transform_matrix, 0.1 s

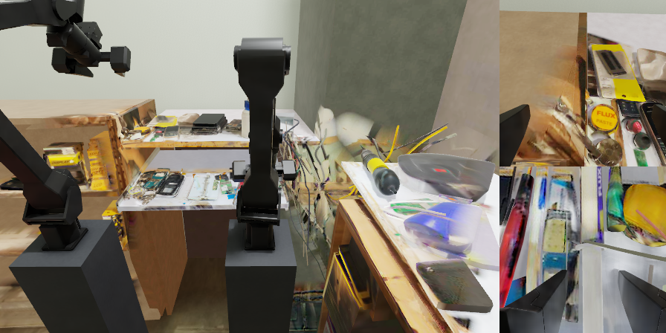R 286 -229 20, 52 3 -85, 6 -100 0, 36. L 354 215 336, 79 1 -62, 3 -100 1, 86. Camera -431 -188 465, 88 0 -48, 0 -100 0
right matrix: 0.851 0.056 0.523 0.286 0.046 -0.998 0.032 -0.229 0.524 -0.003 -0.852 0.020; gripper: 0.036
left matrix: 0.616 0.029 0.787 0.354 0.028 -0.999 0.014 0.215 0.787 0.014 -0.617 0.336; gripper: 0.086

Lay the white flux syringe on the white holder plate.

right matrix: 0.851 0.055 0.523 0.286 0.045 -0.998 0.032 -0.229 0.524 -0.003 -0.852 0.020
